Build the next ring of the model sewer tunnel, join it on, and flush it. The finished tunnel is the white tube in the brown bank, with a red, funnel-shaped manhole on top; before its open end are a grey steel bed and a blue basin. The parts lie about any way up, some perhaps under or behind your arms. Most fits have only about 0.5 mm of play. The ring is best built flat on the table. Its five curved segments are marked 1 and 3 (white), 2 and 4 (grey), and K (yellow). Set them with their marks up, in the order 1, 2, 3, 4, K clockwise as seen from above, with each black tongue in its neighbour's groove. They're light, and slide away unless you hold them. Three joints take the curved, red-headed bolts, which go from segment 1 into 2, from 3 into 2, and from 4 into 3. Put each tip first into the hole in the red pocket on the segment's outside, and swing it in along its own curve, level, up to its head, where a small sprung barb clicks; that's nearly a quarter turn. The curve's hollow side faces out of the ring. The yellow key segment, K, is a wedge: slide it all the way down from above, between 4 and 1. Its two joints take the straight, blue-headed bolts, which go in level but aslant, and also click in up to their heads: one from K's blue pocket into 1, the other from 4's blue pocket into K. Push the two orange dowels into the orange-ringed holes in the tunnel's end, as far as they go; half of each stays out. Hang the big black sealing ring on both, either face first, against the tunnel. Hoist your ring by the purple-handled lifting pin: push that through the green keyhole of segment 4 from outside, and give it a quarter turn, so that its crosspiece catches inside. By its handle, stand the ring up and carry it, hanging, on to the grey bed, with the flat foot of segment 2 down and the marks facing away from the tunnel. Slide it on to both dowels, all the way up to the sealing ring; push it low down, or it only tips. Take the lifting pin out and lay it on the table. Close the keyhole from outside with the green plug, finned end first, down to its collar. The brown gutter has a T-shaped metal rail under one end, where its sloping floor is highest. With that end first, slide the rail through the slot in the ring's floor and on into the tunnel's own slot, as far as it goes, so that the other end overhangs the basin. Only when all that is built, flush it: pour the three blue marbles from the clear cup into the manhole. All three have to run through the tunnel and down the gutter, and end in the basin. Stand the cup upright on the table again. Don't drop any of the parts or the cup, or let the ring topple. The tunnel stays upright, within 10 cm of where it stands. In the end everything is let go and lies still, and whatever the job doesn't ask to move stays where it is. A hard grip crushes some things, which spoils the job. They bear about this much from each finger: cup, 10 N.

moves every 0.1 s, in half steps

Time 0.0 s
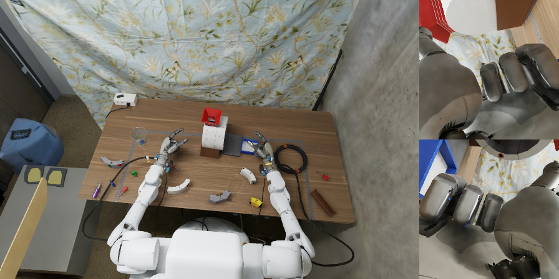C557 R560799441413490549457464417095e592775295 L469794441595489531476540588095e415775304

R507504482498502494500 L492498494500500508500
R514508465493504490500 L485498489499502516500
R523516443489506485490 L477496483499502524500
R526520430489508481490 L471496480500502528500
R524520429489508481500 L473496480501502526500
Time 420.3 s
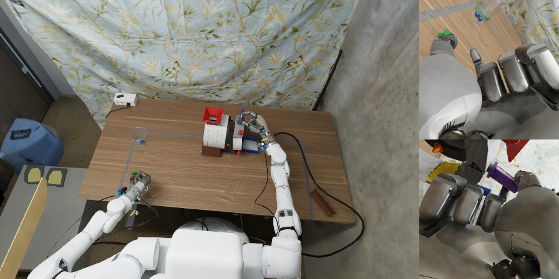C557 R543768456403501525475492404015e582770318 L405814393448525582585511551026e376731264

R504488500
R502490500
R500492500
R500494500
hold
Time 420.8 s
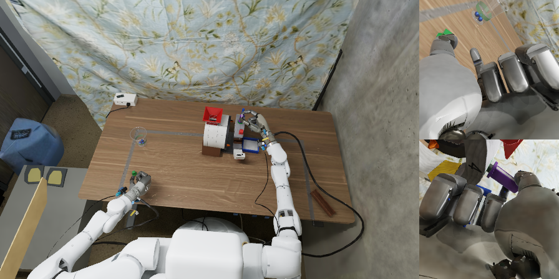C557 R544766456403500525475493403015e582770318 L405814393448525582585511551026e376731264

R500504500
R500506500
R500504500
hold
hold
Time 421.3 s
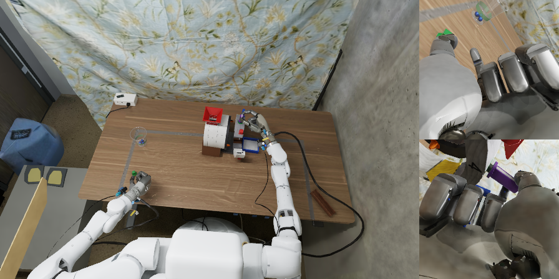C557 R544766456403500525475493403015e582769318 L405814393448525582585511551026e376731264

hold
hold
L504486496
L506472492
L517458487
L527450482502502500500
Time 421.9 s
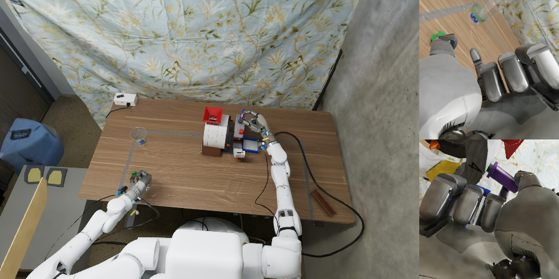C557 R544767456403500525475493403015e582769318 L408808392449525582586511550026e376730262

L552464491502506500505
L564482498502508500505
L566494502502508500500
L570498506502508500505
L575500508502508500500
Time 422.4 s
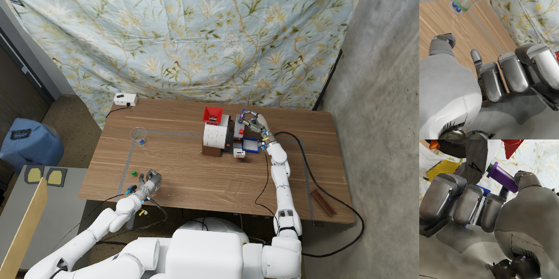C557 R544767456403500525475493403015e582769318 L422804392453523585588511546032e375729266

L581498509502510500500e502526532
L552500505502508500500e507530510
L551496509502506498500
L561498511502506500500
L579498512504510500500
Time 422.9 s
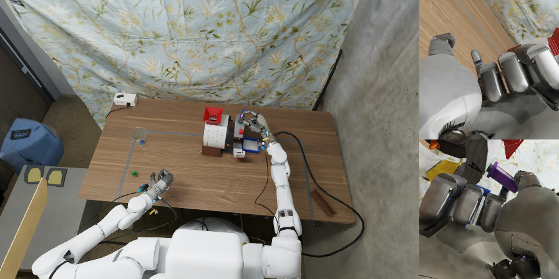C557 R544767456403500525475493403015e582769318 L437804394458521588591511540033e376734273

L554498507502508500500e513540509
L553498509502506500507e516552503
L563496510504504498507
L581492513504510498500
L555494509502506498500
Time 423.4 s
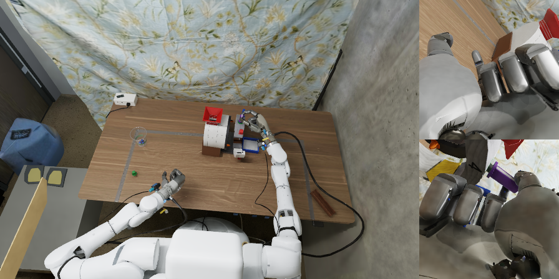C557 R544767456403500525475493403015e582769318 L452804395464520591593510534039e379743278

L553494511504506498500
L563498510504508500500
L579500510502510498500
L555494509502506498500
L555494509502506498507
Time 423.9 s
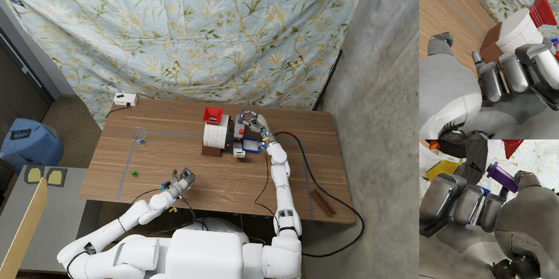C557 R544767456403500525475493403015e582769318 L465804397469518594595510529040e384752283

L565496510502506500507
L581498509502508498500
L557494509504506498500
L554496507502506498500
L563500508502508500500
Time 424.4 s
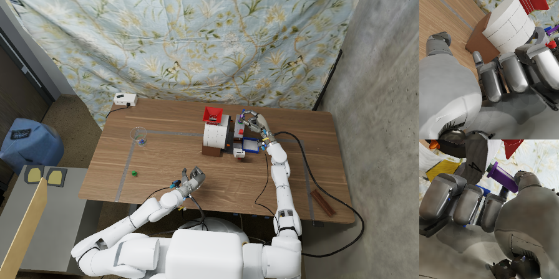C557 R544767456403500525475493403015e582769318 L479804399474515595596510524044e391761289

L581498509502510500500
L552498507502506500500
L554498507502506498507
L565500508502508500507
L581500507502510498500
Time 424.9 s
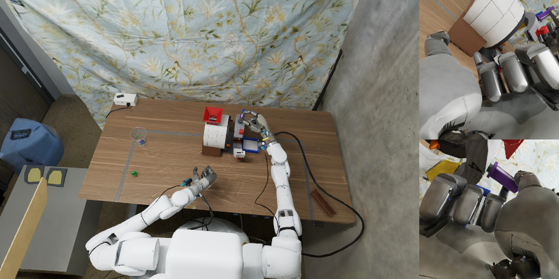C557 R544767456403500525475493403015e582769318 L494804401481513597598510518050e399768296

L554498507502506498500
L552500507502506500500e528512532
L565500508502508502500e534514540
L581498509502510500500
L552496507502506498500
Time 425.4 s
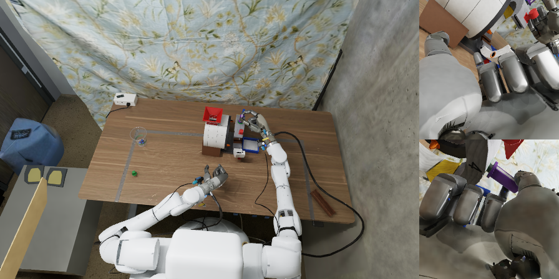C557 R544767456403500525475493403015e582769318 L507804403486512598599510513050e407772303

L552498505502506500507
L563500508502506502507
L583498507502510500500
L554498505502506498500
L552498505502506500505
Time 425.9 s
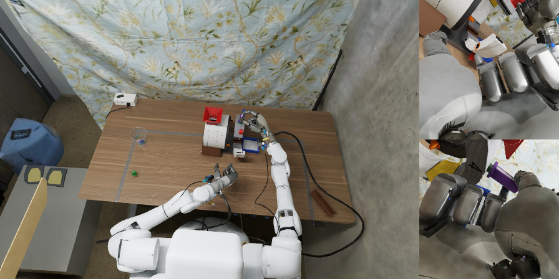C557 R544767456403500525475493403015e582769318 L521803405491510599599509508056e416774309

L562500506502508500500e534496542
L575498508502510500500e539494548
L553496509502506500500
L542496506502504500500
L540498504502506500500
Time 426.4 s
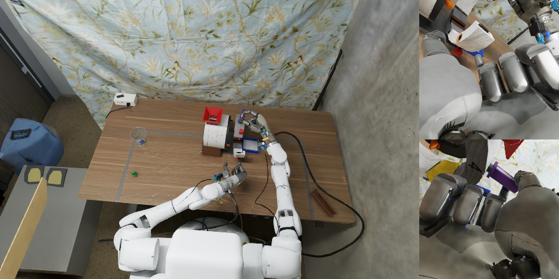C557 R544767456403500525475493403015e582769318 L534803407497508600599510503060e423774316

L540500502
L532500504
L528500502500504500500e513490523
L522500501e507488524
L516496503
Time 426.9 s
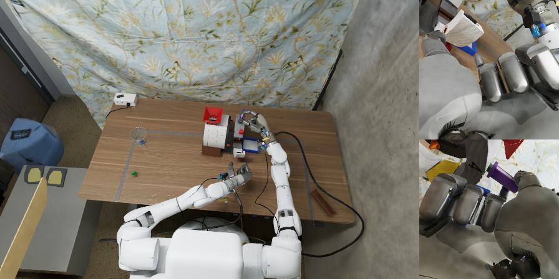C557 R544767456403500525475493403015e582769318 L541803407499508600600510500060e427773321

L516498503
L520500501502502500500
L518500501
L512502499
L508500498
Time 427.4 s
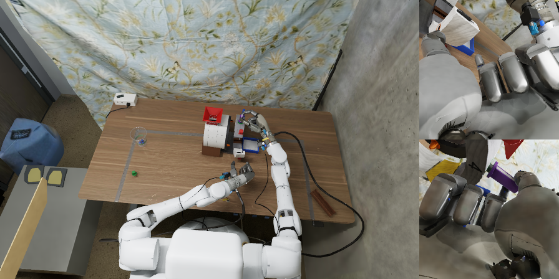C557 R544767456403500525475493403015e582769318 L543803408500507600599510499060e429773322

L504500498
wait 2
L502500506
L501502514
L500502530
L500502538
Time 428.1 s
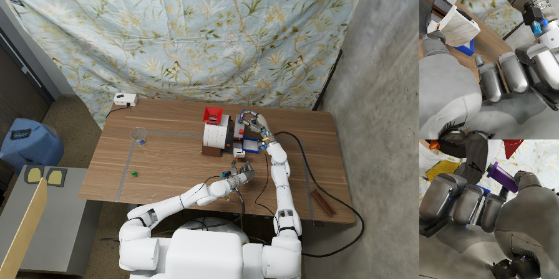C557 R544767456403500525475493403015e582769318 L544804411501507600599510499060e430772323

L498498530
L497496526
L499498524e501488518
L497498524e501488520
L499498516
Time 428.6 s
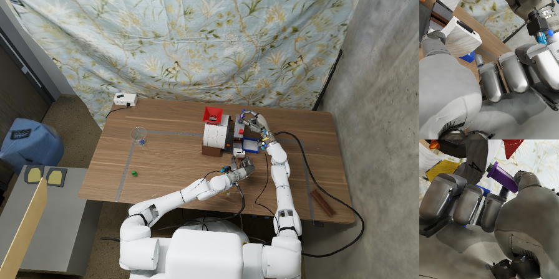C557 R544767456403500525475493403015e582769318 L544803417500507600600510499060e431770327

L497502512
L499504512
L499502514
L501500514
L501500514
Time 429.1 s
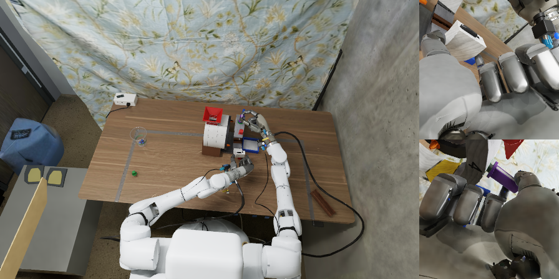C557 R544767456403500525475493403015e582769318 L544804420500507600599510499060e432769328

L501498510
L498498506
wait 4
L498498502
L496498500
L496498500
L496498500500500500488
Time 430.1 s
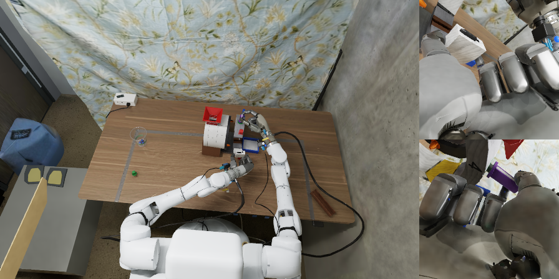C557 R544767456403500525475493403015e582769318 L544804421500507600600510499059e432769329

L498500500500500502488
L498500500500500502494
hold
hold
hold
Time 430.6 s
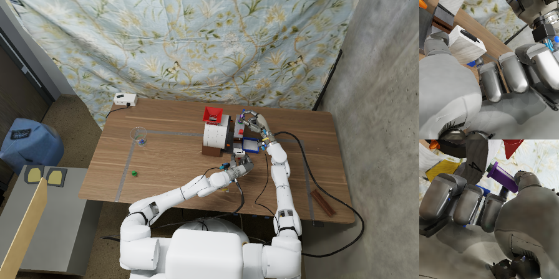C557 R544767456403500525475493403015e582769318 L543804421500507600599510499051e432769329

L500502500500500500460
L500502500500500500460
L500500500500500500460
L500500500500500500460
L500500500500500500460
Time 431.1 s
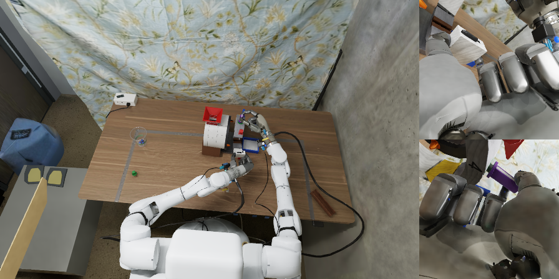C557 R544767456403500525475493403015e582770318 L544803421500507600599510499046e432769329

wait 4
L498500502498500500490
L498498504496500500490
L498496506492500498490
L499494510490500499490
L499494512488502499490
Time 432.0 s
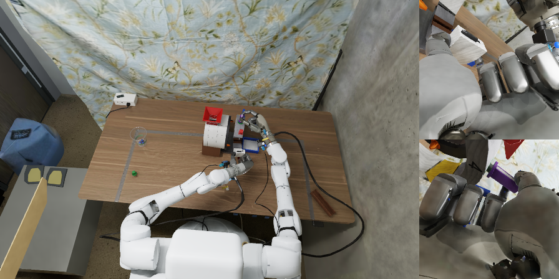C557 R544767456403500525475493403015e582770318 L543803422501513599600509498046e432768330

L499494512488502499490
L499494512488500501490
L499494512488500501490
L499494514486500499490
L497494516486500499490
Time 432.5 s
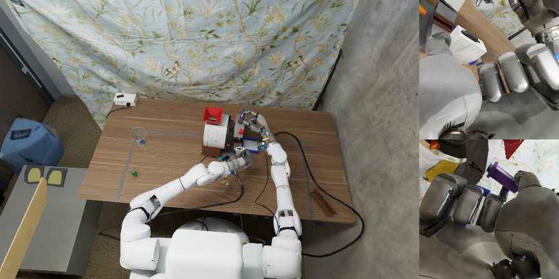C557 R544767456403500525475493403015e582770318 L543801425502523597600508496046e434765334

L497496516486502499490
L497496514486502499490
L497496514488500501490
L499498512488500501490
L499498512488500499490
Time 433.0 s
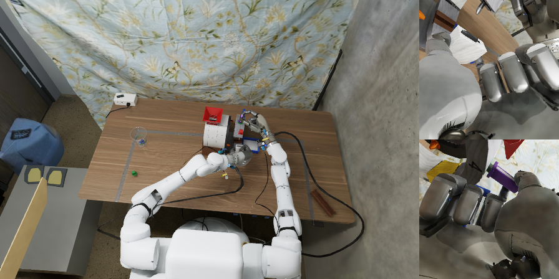C557 R544767456403500525475493403015e582770318 L543800428503534594600507494046e436761338

L499498512490500499490
L499498510490500501490
L499500510490500501490
L499500510492502500490
L498500508492502498490
